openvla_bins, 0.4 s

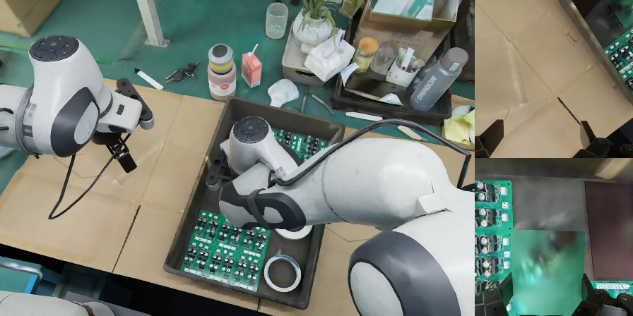R 25 111 980, 0 46 89, 25 -86 45, 75. L -271 -5 827, 0 46 89, 59 72 -37, 88. Camera 974, 0 -46 -89

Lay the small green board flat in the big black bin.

128 134 142 128 128 128 103 128 128 128 128 128 128 254
